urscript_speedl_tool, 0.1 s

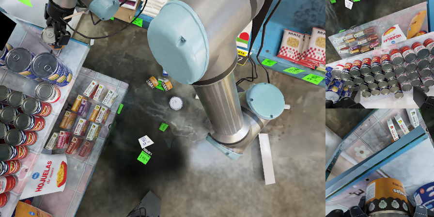R -405 709 381, -54 77 -35, 51 -3 -86, 66. L -406 423 -144, -37 88 30, -64 0 -77, 88. Camera 1340, 0 99 17, 100 0 0

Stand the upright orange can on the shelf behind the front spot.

speedl(in_tool([0.004, 0.003, -0.005, 0.00, 0.00, 0.00]), a=5) # right
rq_move(178) # right
speedl(in_tool([0.000, 0.000, 0.000, 0.00, 0.00, 0.00]), a=5) # left
rq_move(0) # left
